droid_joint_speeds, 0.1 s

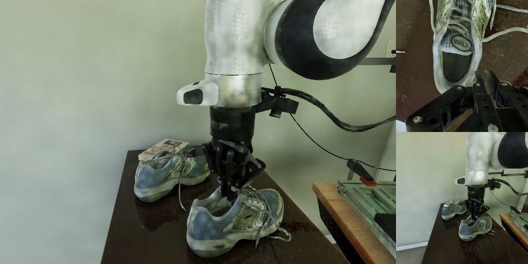R joints 13 -3 -12 -149 -2 145 -38, 434 11 140, -1 -1 -100, -67 75 0, 13. Camera 468 382 393, 6 -94 -34, -100 -6 0

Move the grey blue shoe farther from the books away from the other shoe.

[-0.07, -0.02, -0.05, 0.01, -0.06, 0.00, 0.00, 0.38]
